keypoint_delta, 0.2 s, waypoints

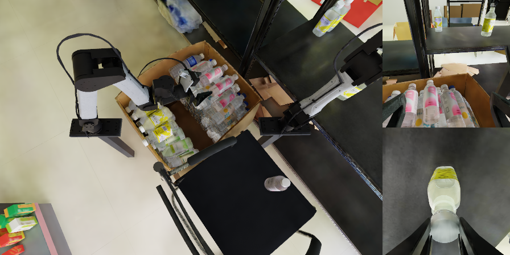R 677 644 443, 0 100 -1, 61 1 79, 31. L 52 734 443, 89 15 43, 44 -1 -90, 95. Camera 829, 0 94 33, 100 0 0

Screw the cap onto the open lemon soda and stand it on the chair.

R498523503497498499492502491 L500500500502500496498500504
